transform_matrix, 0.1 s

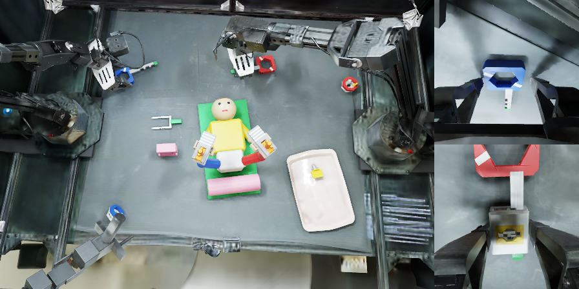R 215 -38 23, 5 -19 -98, -97 -24 -1, 35. L 174 324 16, 22 -46 -86, 90 44 0, 71. Camera -292 25 909, 28 0 -96, 5 -100 1
right matrix: 0.237 -0.970 0.055 0.215 -0.951 -0.244 -0.192 -0.038 0.199 -0.006 -0.980 0.023; gripper: 0.035
left matrix: -0.377 0.899 0.223 0.174 0.775 0.438 -0.455 0.324 -0.507 0.001 -0.862 0.016; gripper: 0.071

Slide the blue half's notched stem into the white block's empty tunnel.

right matrix: 0.246 -0.968 0.048 0.214 -0.940 -0.250 -0.230 -0.045 0.235 0.012 -0.972 0.012; gripper: 0.000
left matrix: -0.361 0.914 0.184 0.162 0.797 0.405 -0.448 0.323 -0.484 -0.015 -0.875 0.008; gripper: 0.070
